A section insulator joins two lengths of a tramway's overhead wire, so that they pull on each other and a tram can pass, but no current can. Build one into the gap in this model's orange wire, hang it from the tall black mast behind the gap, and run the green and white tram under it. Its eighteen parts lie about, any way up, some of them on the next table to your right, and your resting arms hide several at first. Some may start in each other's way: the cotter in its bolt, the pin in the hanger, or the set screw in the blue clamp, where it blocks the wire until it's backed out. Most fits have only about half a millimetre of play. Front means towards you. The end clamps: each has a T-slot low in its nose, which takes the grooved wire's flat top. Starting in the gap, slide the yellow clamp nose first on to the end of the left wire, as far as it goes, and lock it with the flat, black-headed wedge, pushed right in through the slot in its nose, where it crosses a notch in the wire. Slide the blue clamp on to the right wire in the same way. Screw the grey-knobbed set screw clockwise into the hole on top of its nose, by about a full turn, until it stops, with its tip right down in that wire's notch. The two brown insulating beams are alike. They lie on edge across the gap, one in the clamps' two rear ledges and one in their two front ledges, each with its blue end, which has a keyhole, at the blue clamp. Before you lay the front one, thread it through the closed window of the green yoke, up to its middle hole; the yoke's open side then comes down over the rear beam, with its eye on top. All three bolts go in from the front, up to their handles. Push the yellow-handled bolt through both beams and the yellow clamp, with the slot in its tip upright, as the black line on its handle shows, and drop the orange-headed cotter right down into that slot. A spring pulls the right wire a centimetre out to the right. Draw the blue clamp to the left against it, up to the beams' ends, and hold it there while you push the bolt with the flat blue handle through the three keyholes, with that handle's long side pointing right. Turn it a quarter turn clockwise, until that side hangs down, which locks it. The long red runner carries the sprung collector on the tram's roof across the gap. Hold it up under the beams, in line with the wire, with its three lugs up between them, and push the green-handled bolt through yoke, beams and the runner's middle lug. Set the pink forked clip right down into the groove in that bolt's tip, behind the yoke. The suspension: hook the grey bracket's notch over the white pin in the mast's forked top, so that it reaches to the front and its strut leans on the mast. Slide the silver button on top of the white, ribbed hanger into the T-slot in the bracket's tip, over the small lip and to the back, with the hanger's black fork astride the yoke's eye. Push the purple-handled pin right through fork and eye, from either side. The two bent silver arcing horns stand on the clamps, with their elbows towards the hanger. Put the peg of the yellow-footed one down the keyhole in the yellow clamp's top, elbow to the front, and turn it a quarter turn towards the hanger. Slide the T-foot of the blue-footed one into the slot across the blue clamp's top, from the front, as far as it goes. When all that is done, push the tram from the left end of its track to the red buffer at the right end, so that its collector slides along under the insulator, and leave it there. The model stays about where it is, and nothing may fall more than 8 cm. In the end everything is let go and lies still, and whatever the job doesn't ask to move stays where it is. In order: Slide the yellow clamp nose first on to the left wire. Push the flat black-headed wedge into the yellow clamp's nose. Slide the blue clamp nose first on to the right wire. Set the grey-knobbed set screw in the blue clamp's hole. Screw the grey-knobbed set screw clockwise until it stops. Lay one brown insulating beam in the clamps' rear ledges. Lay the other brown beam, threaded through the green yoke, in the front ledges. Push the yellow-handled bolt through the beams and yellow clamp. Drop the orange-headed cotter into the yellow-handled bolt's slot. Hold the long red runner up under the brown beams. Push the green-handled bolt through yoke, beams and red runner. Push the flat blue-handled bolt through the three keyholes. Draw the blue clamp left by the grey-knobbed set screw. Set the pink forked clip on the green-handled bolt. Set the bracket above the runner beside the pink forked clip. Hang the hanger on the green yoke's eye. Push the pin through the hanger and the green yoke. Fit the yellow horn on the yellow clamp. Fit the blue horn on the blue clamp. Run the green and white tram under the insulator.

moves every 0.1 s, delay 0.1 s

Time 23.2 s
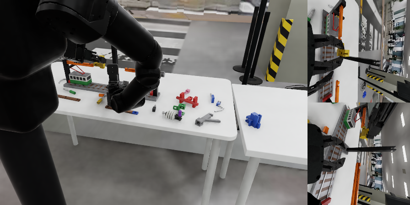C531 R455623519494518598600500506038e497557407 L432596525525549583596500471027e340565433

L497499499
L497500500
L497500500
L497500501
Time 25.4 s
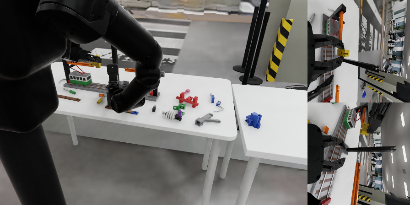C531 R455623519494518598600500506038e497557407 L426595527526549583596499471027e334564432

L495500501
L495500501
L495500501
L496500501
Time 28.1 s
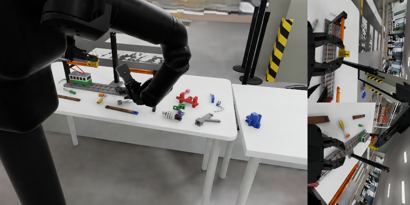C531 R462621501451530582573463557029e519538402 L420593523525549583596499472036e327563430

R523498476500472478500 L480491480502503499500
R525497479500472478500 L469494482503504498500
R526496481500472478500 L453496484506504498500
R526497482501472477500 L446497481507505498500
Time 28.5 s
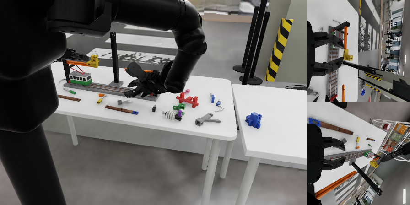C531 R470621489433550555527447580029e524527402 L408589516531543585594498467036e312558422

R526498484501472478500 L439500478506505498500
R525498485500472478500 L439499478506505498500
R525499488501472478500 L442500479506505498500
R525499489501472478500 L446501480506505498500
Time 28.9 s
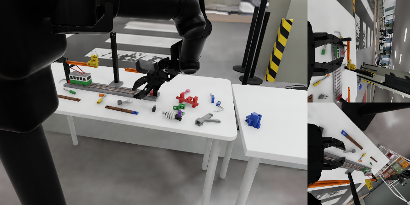C531 R479622481436572526473446580029e523520408 L383587509539532586591499460036e289541411

R525501490500472478500 L454503483504504499500
R524501491500471478500 L460505486503503500500
R525501492500471478500 L472503491
R525501493500471478500 L479505493501501500500
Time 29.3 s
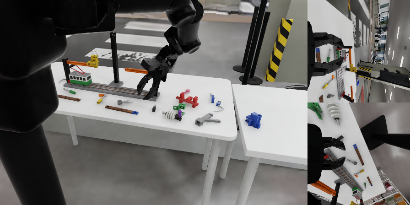C531 R490623475457590502427464558029e516514417 L367587504543527586589500455036e280525407

R524502495500472479500 L490503496
R520502497500474481500 L496505498
R516503497500478484500 L500502499
R513503498500481487500e486487512
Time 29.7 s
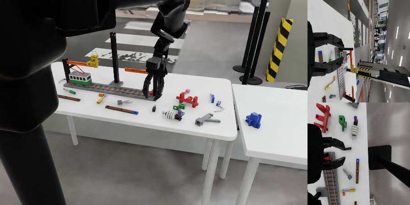C531 R500625474487599491404489525029e509509424 L365587503544526586589500455036e279522407

R510502499500486490500e489490509
R508501499499491492500
R504501498499496496500
hold
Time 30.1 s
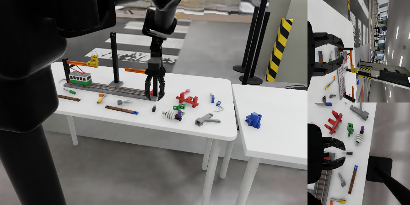C531 R503625473499599489401500511029e506506427 L365587503544526586589500455036e279522407

hold
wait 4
R502509499497502501500
R502518498495503501500
R502522497495503500500
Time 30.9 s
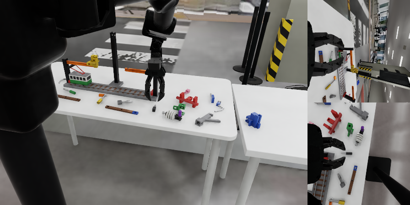C531 R503628473498599486401500512029e502510429 L365587503544526586589500455036e279522407

R501522496497502500500
R501519497
R500516497
R499509499500500500470
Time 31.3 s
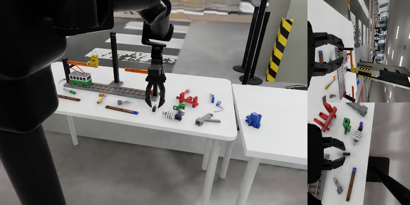C531 R504636472498598483401500514029e497518431 L365587503544526586589500455036e279522407

R499503499500500500470
R499501500500500500479
R499501500500500501487
R499501500500500501487
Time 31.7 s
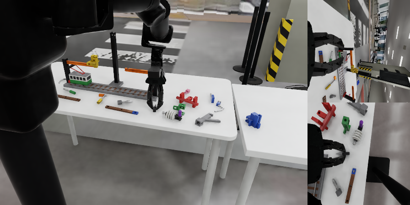C531 R504636472497599483401500514014e496519431 L365587503544526586589500455036e279522407

R499501500500500500487
R498493500
R498486500
R499478502
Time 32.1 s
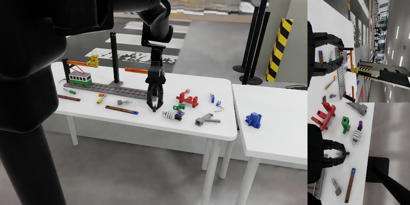C531 R504634471498598482401501514014e498516431 L365587503544526586589500455036e279522407

R499475502
R499479502
R499484502
R499491501
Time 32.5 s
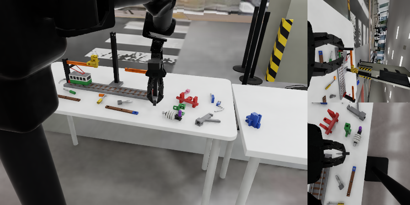C531 R504626471498598483401500514014e501510430 L365587503544526586589500455036e279522407

R499496502
R499499501
hold
R499499501
R499499501
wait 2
R489497503500502504490 L502500499497499496493
R479494506501504507490 L505500497494498492493
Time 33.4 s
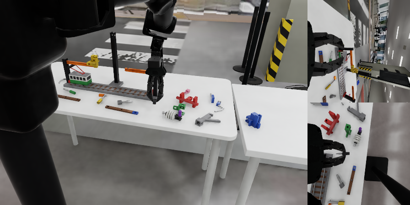C531 R502625472495598483401498515014e502509429 L365588503544527586589497455035e279522407

R466490509502506511490 L510499494490497485495
R456487510502508514490 L513499492487496481500
R446483514503510517490 L516500490484495478500
R441482515503511519490 L518499489482494475500
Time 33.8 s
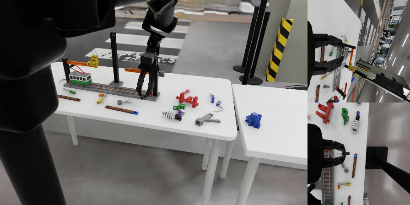C531 R483619476473596488406477526013e504509428 L369588500546532583587466465031e280523406

R439481515503511520490 L518498489481494473500
R439481514503510520490 L518497490482494473500
R437482512503510521490 L518496491482493474500
R436482512503511521490 L519497490482493474500
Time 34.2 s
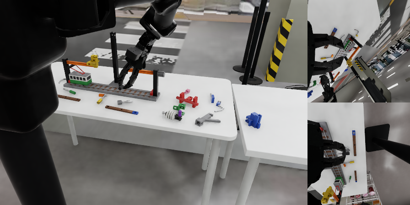C531 R457611484445583500423449539014e507509426 L376589496551536578568428489031e280525405

R436482512502511521490 L519496491483494473500
R436482511502510521490e500508499 L517497491482494473500
R436483511502510521490e497509501 L517497491482494474500
R436484510502510520490 L518496491482494474500
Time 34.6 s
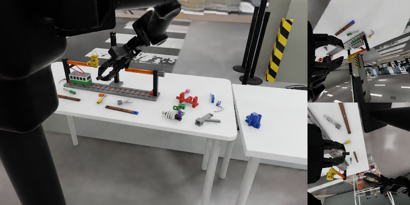C531 R431602491423562515450427547014e508513425 L383589492558536573534408518031e281528404

R439485509502510519490 L517497491483495476500
R441484509502509519490 L515496492485495477500
R450487507502507515490 L512497494487495481500
R458490505501506512490 L508500496489496485500
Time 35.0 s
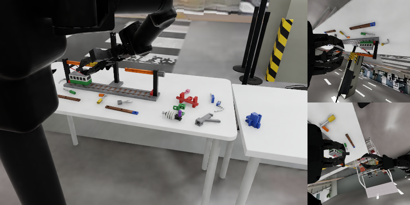C531 R408595496413539529478415549013e505518426 L390588488564532570500409542031e281532401

R471492503501504509490 L506499498493497490500
R479496501500503507490 L503500498495498493500
R490499501500502503490 L502500499497499496500
R496501498 Le501504495
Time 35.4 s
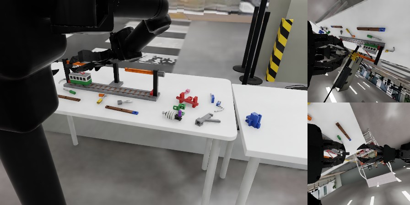C531 R399593498411530534489413549013e502522427 L392588487566530569489414549031e282535399

Le501503495
hold
hold
hold
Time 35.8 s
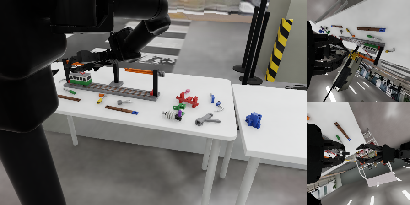C531 R399593497411530533489413549013e502522427 L392588488565530569488414549031e283537398

L503503503500502499500
L508505508501503498500
L509506511501503499500
L509505509501502499500
L506503507e508515497
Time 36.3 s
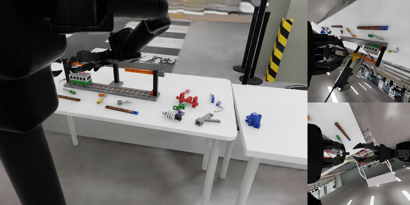C531 R399593497411530533489413549013e502522427 L395590491569528567489413548031e285541398

L506503505e508514496
L505501506
L505500506
L503501503
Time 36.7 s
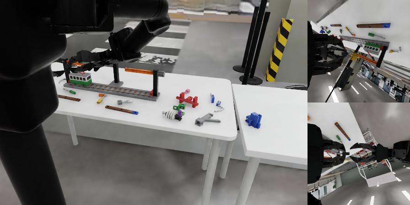C531 R399593497411530533489413549013e502522427 L397591493569528567489413548031e288545398

L503502504
L505502505
L505501504
L502500502500501500470
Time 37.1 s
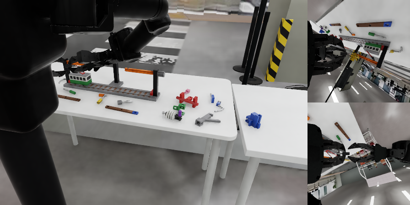C531 R399593497411530533489413549013e502522427 L399591494569528567489413548031e289547398

L500500501500500500470
L500500500500500500478e502503496
R498498500 L500501499499500500489
R498498500 L500501499499500500489
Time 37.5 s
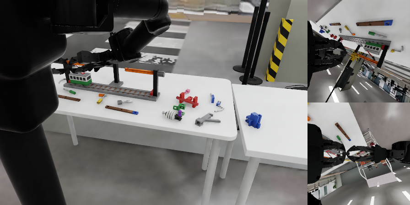C531 R400593497411531534488413549013e502523427 L399591495569528567489413548013e290548398

R499498500 L500501499500500500489
R499498500
R499498501
R499499501
hold
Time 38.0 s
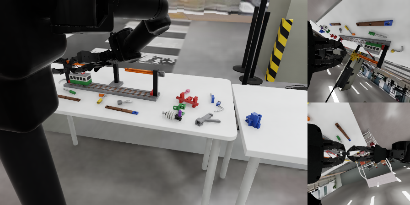C531 R399593497411531533488413549013e502523427 L399591495569528567488413548013e290548398

hold
hold
R499499500500500500517
R499499500500500500517
R500499500500500500514
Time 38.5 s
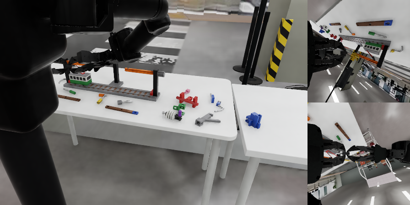C531 R399593497411530534489413549022e502523427 L399591494569528566489413548013e290548398

R501501500500500500507
R501502500
R502503500
R502503500
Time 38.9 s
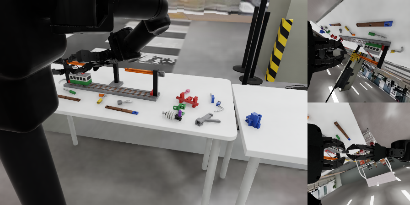C531 R399592498411530534489413549029e503522426 L399591494569528566489413548013e290548398

R502502500
R501502500
R501502499
R509499496
R517495493
R523492493
R524490492
R520498496494504499500
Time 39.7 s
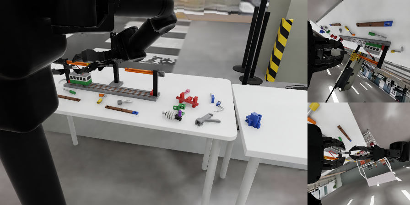C531 R408590495411531534489414549029e508520423 L399591494569528566489413548013e290548398

R515505501489508498500
R510515506482513496500
R509522511476518494500
R507524511473519494500 L503502505504499501490
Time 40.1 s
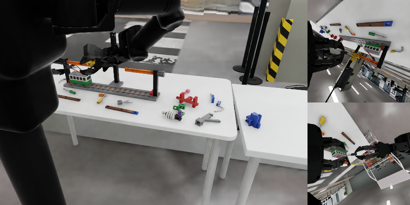C531 R414597498421545541497430571029e511517422 L399591494569528566489413548013e291550398

R507524511472520494500 L506504510507497503490
R507523513472520494500 L511510515512495505490
R506523513473520494500 L515512520516494506490
R507522515475519494500 L517516521517494506490
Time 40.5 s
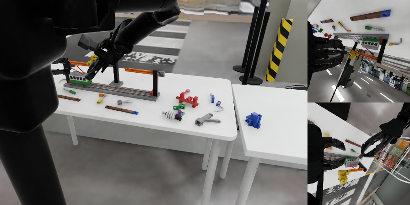C531 R418609503439569538519466592029e506514426 L402594501563519575492405530013e299557398

R507521515475518495500 L517516523519493507490
R506516515479516495500 L515516520516494507490
R505514513483514496500 L514514516512495506490
R503510509488510497500 L508510513509496504490
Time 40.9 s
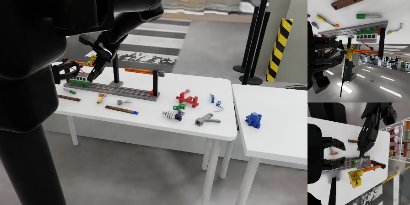C531 R421617507452584526540494592029e495515432 L408598510554504584500400505013e311567400

R503508507492507498500 L507507509506498503490
R501503504496503500500 L502505505503499502490
L501502501
hold
